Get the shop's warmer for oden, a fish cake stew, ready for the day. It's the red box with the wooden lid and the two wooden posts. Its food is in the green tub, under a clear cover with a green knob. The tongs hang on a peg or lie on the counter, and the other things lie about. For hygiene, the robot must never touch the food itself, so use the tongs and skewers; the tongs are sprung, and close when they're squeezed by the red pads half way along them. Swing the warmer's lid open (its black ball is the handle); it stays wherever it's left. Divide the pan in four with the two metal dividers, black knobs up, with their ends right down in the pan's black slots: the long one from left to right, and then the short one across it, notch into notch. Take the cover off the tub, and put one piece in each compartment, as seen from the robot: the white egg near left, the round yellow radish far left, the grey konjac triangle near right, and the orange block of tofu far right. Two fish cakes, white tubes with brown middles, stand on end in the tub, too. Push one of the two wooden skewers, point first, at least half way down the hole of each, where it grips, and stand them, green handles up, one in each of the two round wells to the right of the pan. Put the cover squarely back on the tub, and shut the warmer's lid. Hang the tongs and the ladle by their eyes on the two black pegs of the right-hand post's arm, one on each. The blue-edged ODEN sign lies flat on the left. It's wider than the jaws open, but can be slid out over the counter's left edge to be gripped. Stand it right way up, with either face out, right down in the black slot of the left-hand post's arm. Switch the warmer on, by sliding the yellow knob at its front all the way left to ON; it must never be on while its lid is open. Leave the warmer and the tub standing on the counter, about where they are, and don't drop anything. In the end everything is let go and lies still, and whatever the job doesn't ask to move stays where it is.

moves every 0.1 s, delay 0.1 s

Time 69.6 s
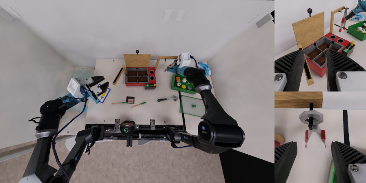C573 R573634340497575566600501503053 L462603298569529566569502427032

R496515513
R497517513
R499514511
R499511509
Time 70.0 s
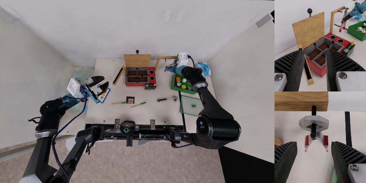C573 R572638344497575566600500504053 L462603298569529566569503427032

R499509508
R499509507
R499509507
R499507504
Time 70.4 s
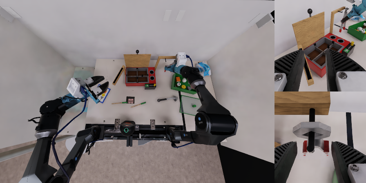C573 R572641346497575566600500504053 L462603298569529566569503427032

R499504502
R499502500
R499502500
R499502500500501501482
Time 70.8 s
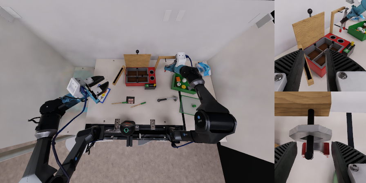C573 R572641347497575566600500504053 L462603298569529566569503427032

R499502500500501501482
R499502500500501501489
R500503499
R500502499
